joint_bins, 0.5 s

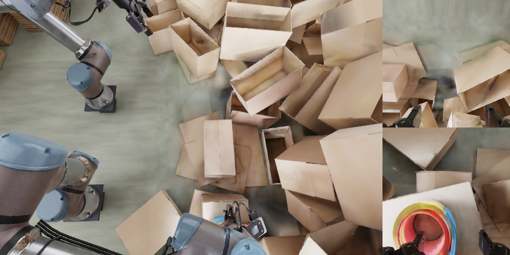R joints 69 -71 85 -103 -85 -6, 630 -355 321, 3 8 -100, 24 97 8, 77. L joints 72 -126 111 -103 -81 -16, 378 344 534, 49 1 -87, -2 100 0, 87. Camera 513 -247 1047, 1 33 -94, 100 -2 0

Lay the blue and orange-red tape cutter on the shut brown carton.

128 131 137 114 129 128 189 128 128 128 128 128 128 253
